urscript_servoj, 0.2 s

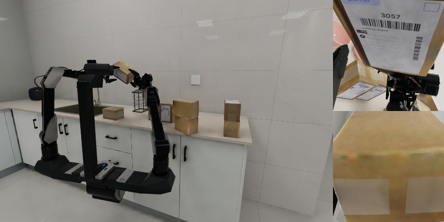R joints 28 141 -126 -55 42 91, 467 24 357, 22 84 50, 54 32 -77, 97. L joints -28 96 -88 -13 -5 -51, 413 102 369, 83 -55 6, -37 -48 80, 105. Camera -737 -523 371, 95 20 -22, 21 -98 0
servoj([0.4899, 2.4588, -2.1940, -0.9574, 0.7351, 1.5888]) # right
rq_move(23) # right
servoj([-0.4900, 1.6722, -1.5445, -0.2242, -0.0851, -0.8961]) # left
rq_move(2) # left

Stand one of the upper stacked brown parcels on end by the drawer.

rq_move(107) # right
servoj([-0.4751, 1.7000, -1.5422, -0.2515, -0.0992, -0.8958]) # left
rq_move(0) # left
